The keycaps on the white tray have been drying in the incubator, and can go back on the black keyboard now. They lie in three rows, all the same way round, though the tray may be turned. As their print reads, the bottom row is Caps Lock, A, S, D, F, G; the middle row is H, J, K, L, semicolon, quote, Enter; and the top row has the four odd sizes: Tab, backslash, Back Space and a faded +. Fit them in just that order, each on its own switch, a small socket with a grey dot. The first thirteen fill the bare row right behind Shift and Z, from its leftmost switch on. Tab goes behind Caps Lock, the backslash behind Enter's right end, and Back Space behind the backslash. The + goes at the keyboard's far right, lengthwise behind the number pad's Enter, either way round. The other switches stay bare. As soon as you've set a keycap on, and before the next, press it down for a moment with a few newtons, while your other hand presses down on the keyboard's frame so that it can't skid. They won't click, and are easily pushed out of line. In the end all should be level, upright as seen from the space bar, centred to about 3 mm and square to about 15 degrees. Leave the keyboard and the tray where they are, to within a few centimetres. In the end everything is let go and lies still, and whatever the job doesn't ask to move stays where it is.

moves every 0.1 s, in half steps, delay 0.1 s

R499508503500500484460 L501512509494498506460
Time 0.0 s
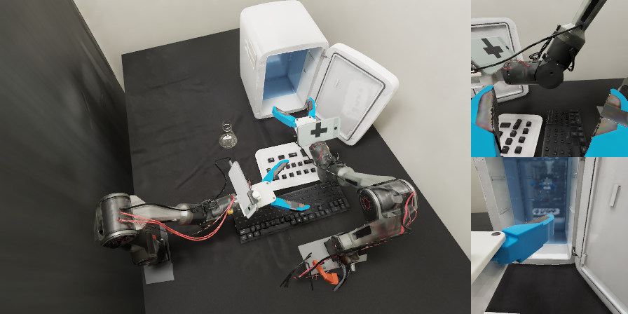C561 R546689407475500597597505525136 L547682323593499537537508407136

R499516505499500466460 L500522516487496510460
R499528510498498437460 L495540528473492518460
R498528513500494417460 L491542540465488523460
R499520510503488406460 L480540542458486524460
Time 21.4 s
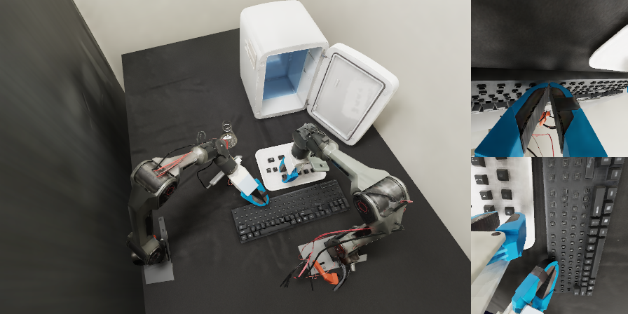C561 R543735351501600501524501403027 L524738323557573463571478567000

R493490504 L494544497501500509500
R495490503 L492544498501500509500
R495492503 L494544497499500510500
R497496499 L494544497499500510500
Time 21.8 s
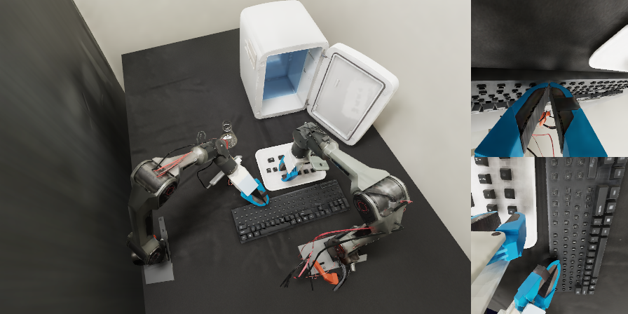C561 R543734352500600502524502403027 L524738323557573463571478567000

L494544497501498509500
L494544497501500509500
L492544498501500509500
L494544497499500510500
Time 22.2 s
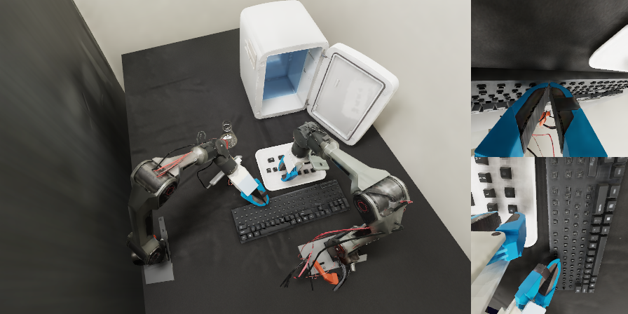C561 R543734352500600501524501403027 L524738323557573463571478567000

L494544497499500510500
L492544498499498510500
R505508501 L494544497501500509500
R508514502 L494544497501500509500
R511520503497500499500 L494544497501500509500
R512524500 L492544498499500510500
R509522499 L494544497499500510500
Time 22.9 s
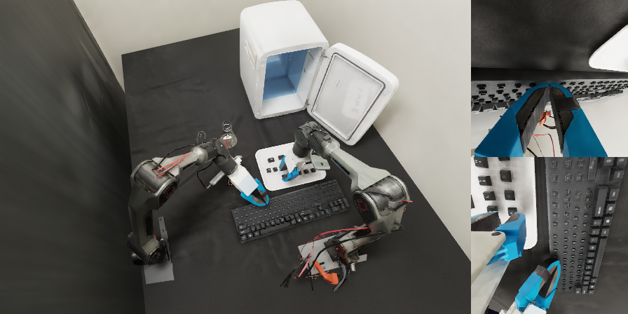C561 R544736352500600500524500403027 L524738323557573463571478567000

R508522498 L494544497501500509500
R508522498496500498500 L494544497501500509500
R508526498 L494544497501500509500
R505522497 L492544498499500510500
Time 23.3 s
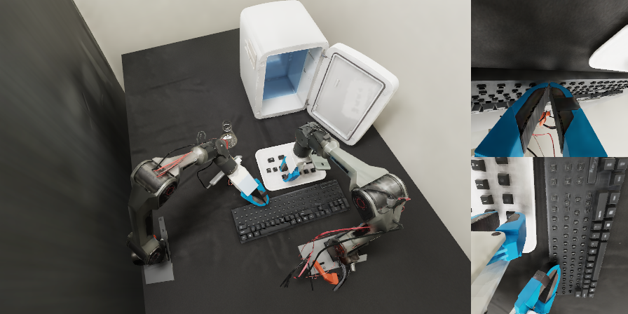C561 R545738352501600499524499403027 L524738323557573463571478567000

R503514498 L492544498499500510500
R503510498 L494544497501500509500
R502510496 L494544497501500509500
R502510496 L492544498501500509500
R502510496 L492544498499500510500
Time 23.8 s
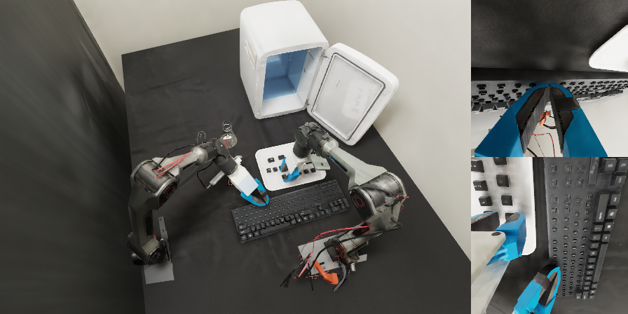C561 R545739352501600499524499403027 L524738323557573463571478567000

R502508496 L494544497499498510500
R502506499 L494544497499498510500
L492544498501500509500
L494544497501500509500
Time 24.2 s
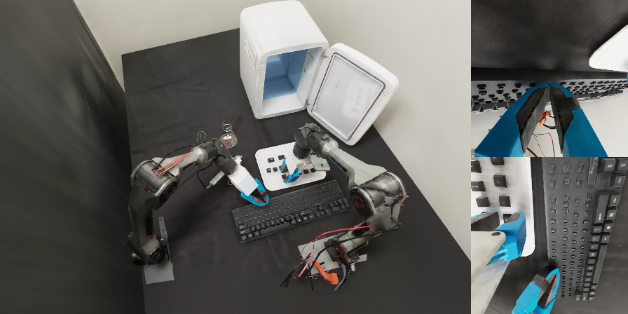C561 R545740352501600498524498403027 L524738323557573463571478567000

L494544497501500509500
L492544498499500510500
R500500500500498500481 L492544498499498510500
R500500500500498500481 L494544497499500510500
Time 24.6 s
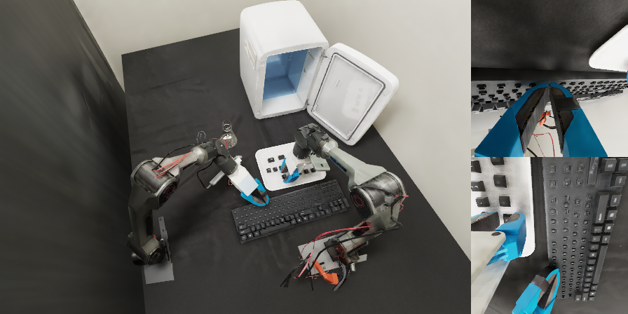C561 R545740352501600498524498403018 L524738323557573463571478567000

R500500500500500500491 L494544497501500509500
L494544497501500509500
L494544497501500509500
L494544497499500510500
R500500500500500500506 L492544498499500510500
L494544497501500509500
R500478500503500501500 L494544497501500509500
R500456500506500503500 L494544497501500509500
R498446473507500505500 L494544497499500510500
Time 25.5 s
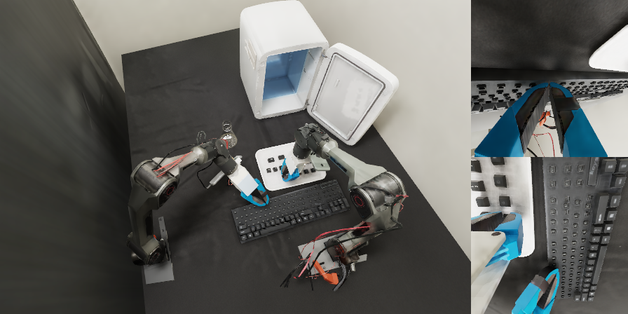C561 R545739352500600499525499403013 L524738323557573463571478567000

R492444447508498507500 L492544498499500510500
R489464398505498504500 L494544497501500509500
R485484358501496502500 L494544497501500509500
R484494338500498504500 L494544497501500509500
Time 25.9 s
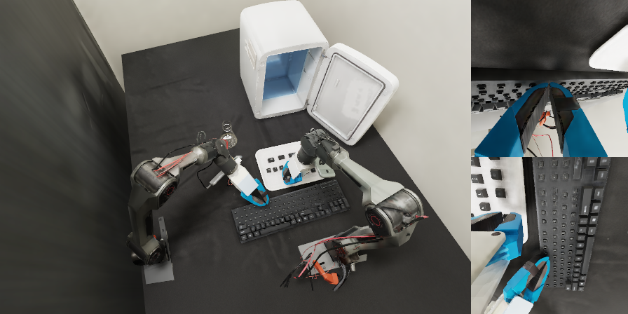C561 R544732339497600504526504404013 L524738323557573463571478567000

R483496336502498508500 L492544498499500510500
R459496350501498509500 L492544498499498510500
R434496363497498506500 L494544497501500509500
R399496397497500502500 L494544497501500509500
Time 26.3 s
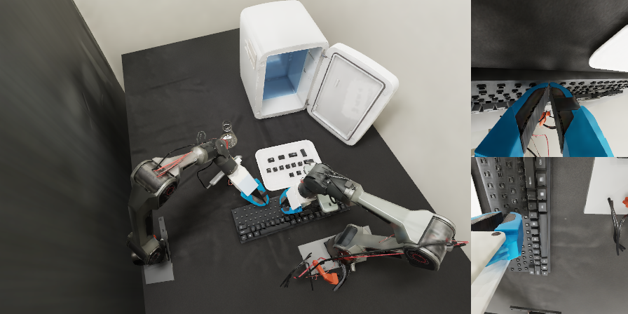C561 R537732312493600503529504404013 L524738323557573463571478567000

R374494427496500498500 L492544498501500509500
R369494465 L492544498499500510500
R374492490 L494544497499498510500
R408498500 L494544497499498510500
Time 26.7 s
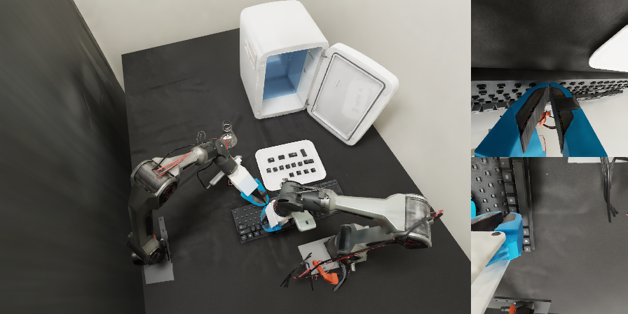C561 R518732302496600499529501404013 L524738323557573463571478567000

R433504504 L492544498501500509500
R464502505 L492544498501500509500
R480496505 L494544497501500509500
R485490506 L494544497499500510500
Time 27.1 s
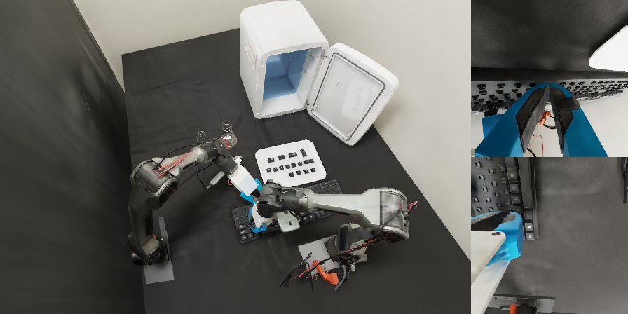C561 R512734302497600500528501404013 L524738323557573463571478567000

R487490505 L492544498499498510500
R487490505 L494544497501500509500
R489490504 L494544497501500509500
R490492503 L494544497501500509500
R495496503 L492544498499500510500
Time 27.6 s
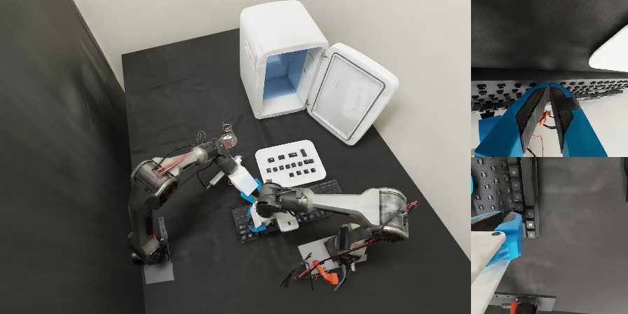C561 R510733303496600501529502404013 L524738323557573463571478567000

L492544498499498510500
L494544497499500510500
L494544497501500509500
L494544497501500509500
R496504498 L492544498501500509500
R494510497499498498500 L492544498499500510500
R491514496 L494544497499500510500
R492512498 L494544497499500510500
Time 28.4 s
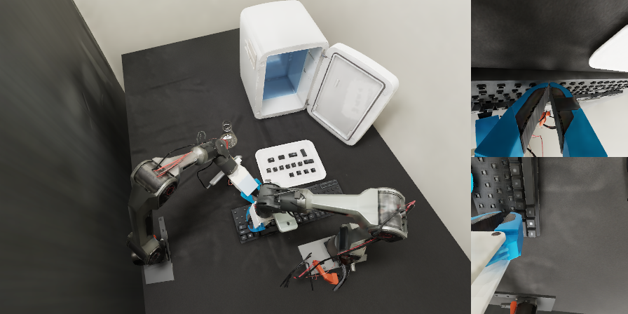C561 R509734303496600501530502404013 L524738323557573463571478567000

R494512497499500498500 L494544497501500509500
R494512497 L494544497501500509500
R496510498 L494544497501500509500
R496504498 L492544498499500510500
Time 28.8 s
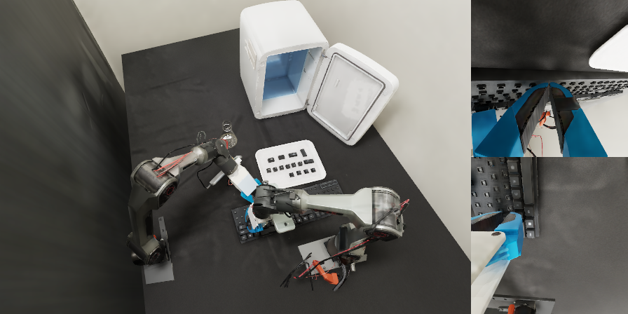C561 R509736303498600501530501405013 L524738323557573463571478567000

L494544497499500510500
L494544497501500509500
L492544498501500509500
L492544498501500509500
L494544497499500510500
L494544497499498510500
R500502500500500500514 L494544497499500510500
R500500500500500500506 L494544497501500509500
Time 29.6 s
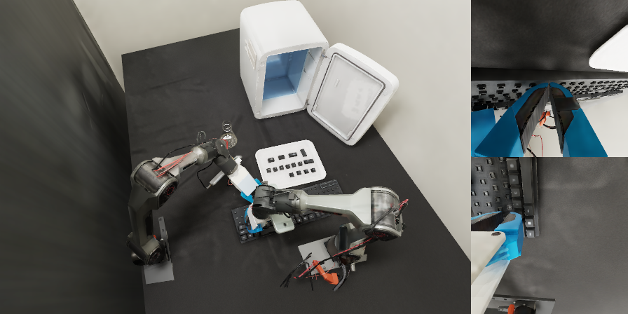C561 R508736302497600501530502405018 L524738323557573463571478567000

L494544497501500509500
L492544498501500509500
L492544498499500510500
L494544497499500510500
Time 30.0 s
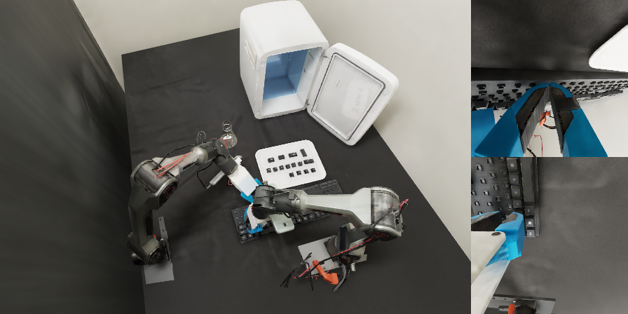C561 R508736303497600501530502405019 L524738323557573463571478567000

L494544497499498510500
R502496499498500497500 L494544497501500509500
R502492499496500493500 L494544497501500509500
R500492500497500495500 L492544498501500509500
R503494498 L492544498499500510500
R505498497 L494544497499500510500
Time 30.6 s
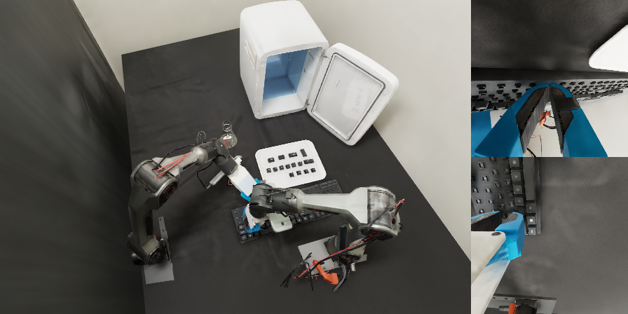C561 R507735303498600501530501404019 L524738323557573463571478567000

R505498497 L494544497499500510500
R505498497 L494544497501500509500
R505498497 L494544497501500509500
R503498498 L494544497501500509500
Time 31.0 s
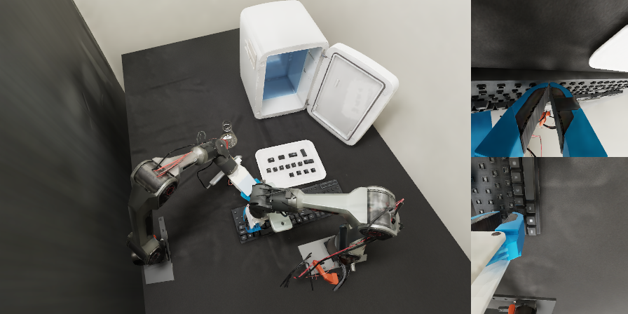C561 R507735303499600500530501405019 L524738323557573463571478567000

L492544498499500510500
L492544498499500510500
L494542497501500509500
L494544497501500509500
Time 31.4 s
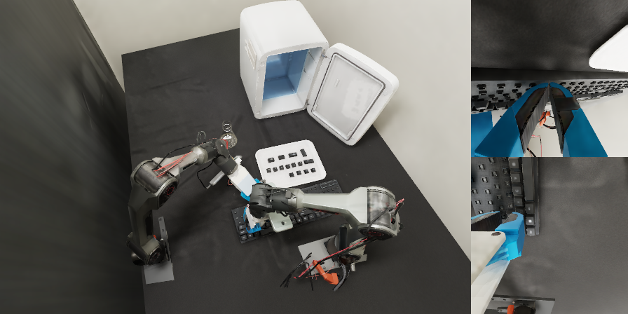C561 R508735303499600500530500405019 L524738323557573463571478567000

L492544498501500509500
L494544497501500509500
R504502502507500500487 L494544497499500510500
R506502506514500501487 L492544498499498510500
R506508506513500499500 L492542498501500509500
R506514506509500499500 L494542497501500509500
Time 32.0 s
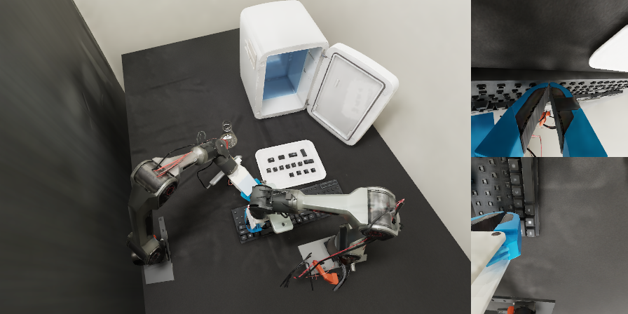C561 R509736302501600503530503405003 L524738323557573463571478567000

R501512506505500501500 L494544497501500509500
R500514504 L492544498499500510500
R500516504 L492544498499500510500
R502514503 L494542497501500509500
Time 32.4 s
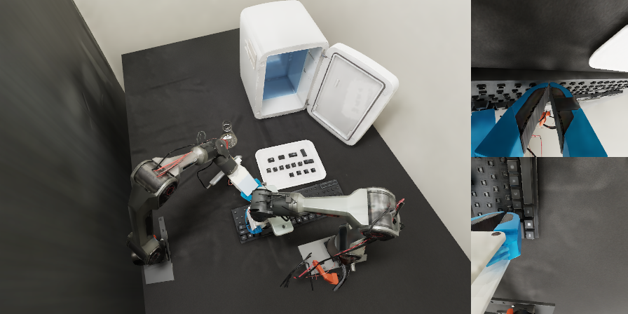C561 R509737303500600504530504405003 L524738323557573463571478567000

R502510503 L494542497501500509500
R503508505 L492544498501500509500
R503508505 L492544498501500509500
R502508503 L494544497499500510500
R504508502 L494544497499500510500
R503508505 L492544498501500509500
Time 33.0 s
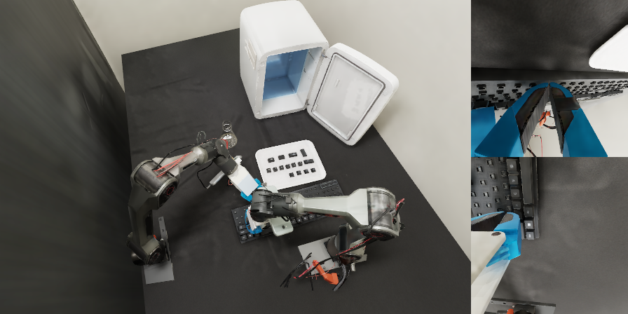C561 R508737303500600504529504405003 L524738323557573463571478567000

R503506505 L494544497501500509500
R503506501 L494544497501500509500
R503506501 L494544497499500510500
R501490502495500503526 L494544497499500510500
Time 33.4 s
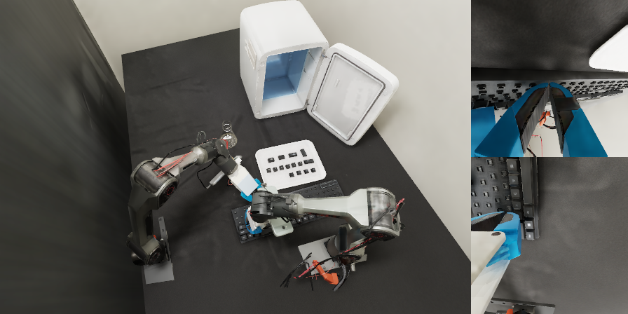C561 R508737303500600505530505405003 L524738323557573463571478567000

R501474502489500504526 L492544498499500510500
R527468498490500506514 L492544498501500509500
R550462490492498507500 L494544497501500509500
R589470494497502506500 L494544497501500509500
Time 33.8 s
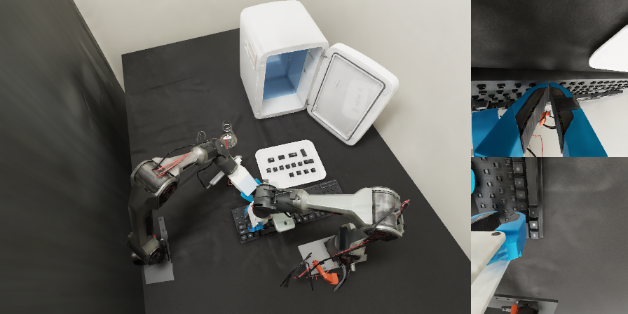C561 R510733304495600503529504405028 L524738323557573463571478567000

R622484499 L494544497499500510500
R635494521500504500500 L492544498499500510500
R631496542502504503500 L494544497499500510500
R607496572503502501500 L494542497501500509500
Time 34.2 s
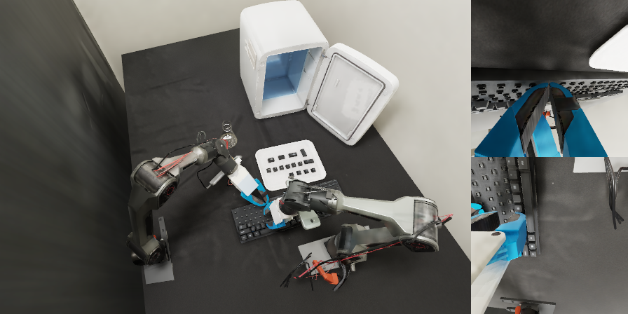C561 R531732309494600505526506404028 L524738323557573463571478567000

R585496591501500497500 L494542497501500509500
R559494609498500497500 L494544497501500509500
R540494620497500495500 L494542497501500509500
R526492628 L492542498501500509500
